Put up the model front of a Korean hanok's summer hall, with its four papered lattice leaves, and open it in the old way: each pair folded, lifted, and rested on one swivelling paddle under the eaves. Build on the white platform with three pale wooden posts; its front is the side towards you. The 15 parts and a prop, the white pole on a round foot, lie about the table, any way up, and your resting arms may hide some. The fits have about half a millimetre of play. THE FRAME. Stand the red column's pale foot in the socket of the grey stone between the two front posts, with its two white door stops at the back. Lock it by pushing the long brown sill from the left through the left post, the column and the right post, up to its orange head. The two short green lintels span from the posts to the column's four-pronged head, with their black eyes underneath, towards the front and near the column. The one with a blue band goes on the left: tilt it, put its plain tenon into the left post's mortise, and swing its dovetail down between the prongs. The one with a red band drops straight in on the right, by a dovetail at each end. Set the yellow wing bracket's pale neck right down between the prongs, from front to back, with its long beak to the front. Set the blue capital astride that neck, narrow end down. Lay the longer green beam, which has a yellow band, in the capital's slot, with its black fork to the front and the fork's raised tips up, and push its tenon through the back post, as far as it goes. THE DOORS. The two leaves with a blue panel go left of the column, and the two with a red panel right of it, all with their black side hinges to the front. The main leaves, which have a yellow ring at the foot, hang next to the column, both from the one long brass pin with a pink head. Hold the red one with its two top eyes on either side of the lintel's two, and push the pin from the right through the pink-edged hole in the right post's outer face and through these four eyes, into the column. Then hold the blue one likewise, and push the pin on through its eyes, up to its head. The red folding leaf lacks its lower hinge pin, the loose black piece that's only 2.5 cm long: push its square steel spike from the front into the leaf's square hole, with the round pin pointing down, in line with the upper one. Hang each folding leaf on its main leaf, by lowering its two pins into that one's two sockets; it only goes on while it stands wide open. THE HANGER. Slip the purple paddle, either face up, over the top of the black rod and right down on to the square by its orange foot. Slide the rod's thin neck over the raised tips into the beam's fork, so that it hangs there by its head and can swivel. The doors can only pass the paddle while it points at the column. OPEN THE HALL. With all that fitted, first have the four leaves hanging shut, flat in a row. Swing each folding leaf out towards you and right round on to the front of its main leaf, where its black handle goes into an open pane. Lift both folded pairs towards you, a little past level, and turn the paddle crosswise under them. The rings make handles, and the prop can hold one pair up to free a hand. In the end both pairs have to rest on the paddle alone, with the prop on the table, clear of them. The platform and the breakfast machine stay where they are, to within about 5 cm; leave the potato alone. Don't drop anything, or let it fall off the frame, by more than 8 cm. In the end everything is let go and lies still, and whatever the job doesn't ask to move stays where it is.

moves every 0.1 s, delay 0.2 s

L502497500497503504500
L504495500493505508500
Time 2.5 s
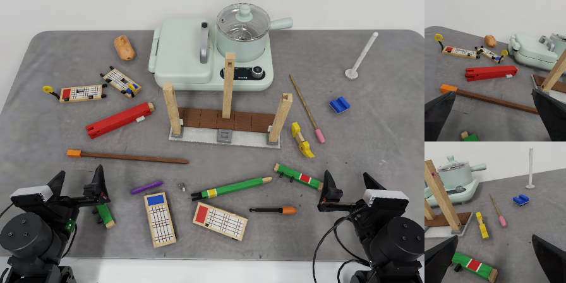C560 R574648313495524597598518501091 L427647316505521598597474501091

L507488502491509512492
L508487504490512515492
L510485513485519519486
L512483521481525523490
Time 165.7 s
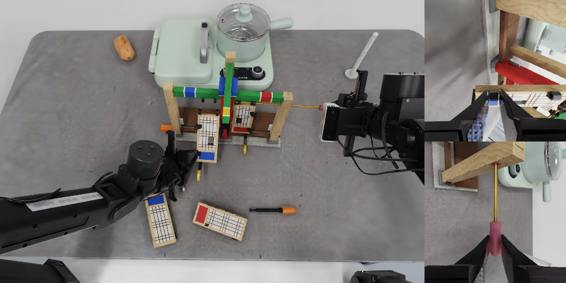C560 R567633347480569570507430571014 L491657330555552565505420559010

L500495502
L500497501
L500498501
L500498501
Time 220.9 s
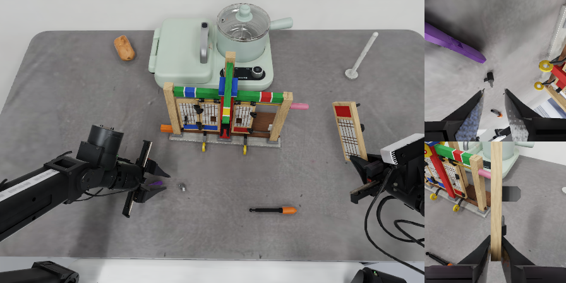C560 R570627313467558575591500541010 L473664314562576519530455584022

R499498500 L501501496
R499498500 L501501496
R499498500 L501501496
R499498500 L501500496
R499498500 L501500496
R499498500 L500501496
L500501496
L500500496
L500500496
L500501496
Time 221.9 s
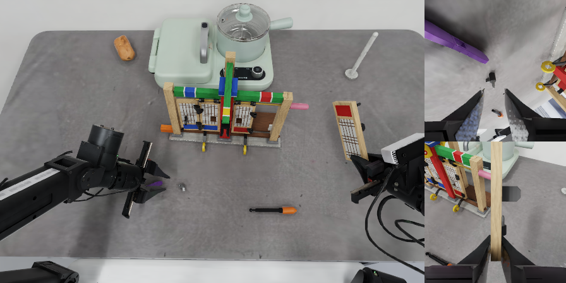C560 R570626313466557575591500541010 L473664314562577519530456585022

L504505498496494502500
L508509499494488504500
L511516502493486504500
L511521504494487504500
L509520504496492502500
L507516504498496501500
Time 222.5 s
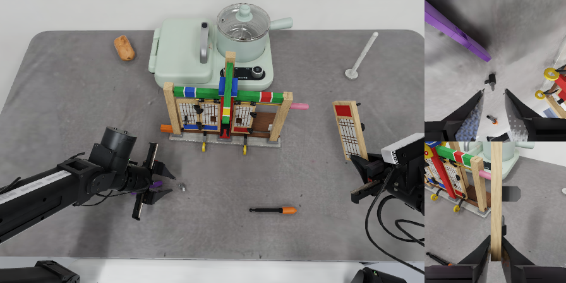C560 R570626313466557575591500541010 L477668314557580521522461590022

L503510501499498501477
L501505499499499501477
L499503498499499501490
L497505495
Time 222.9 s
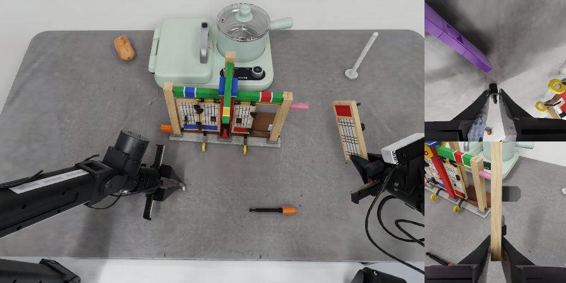C560 R570626313466557575591500541010 L480671316555580523517462591000

L497504495
L497504495
L500500500500500500500
hold
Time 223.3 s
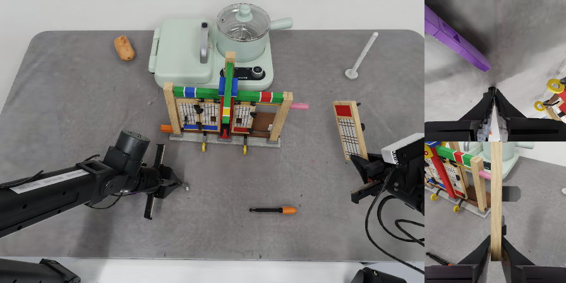C560 R570626313466557575591500541010 L480672316555580523517462591000

hold
L499501498
L499501498
L499501498
L499502498
L499501498
L499501498
L499502498
L496497497
L493493496
L494493495495503503514
